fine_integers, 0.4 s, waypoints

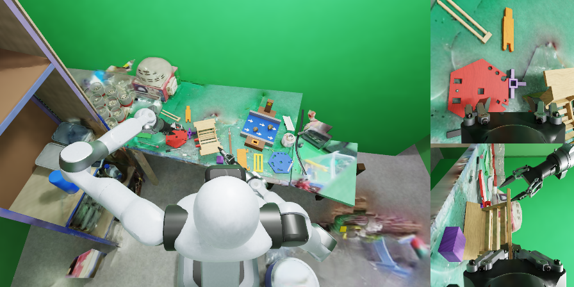R 467 -12 95, 79 61 0, 0 0 100, 6. L 576 206 94, 29 -42 -86, 7 -89 45, 66. Camera -128 30 1247, 48 -2 -88, -2 -100 1
46721,-1227,9536,8242,16745,16677,596,57550,20592,9403,26514,1894,3728,6598

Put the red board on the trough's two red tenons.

46748,-1255,9537,8240,16738,16670,0,58368,20635,5447,30036,972,2558,6714
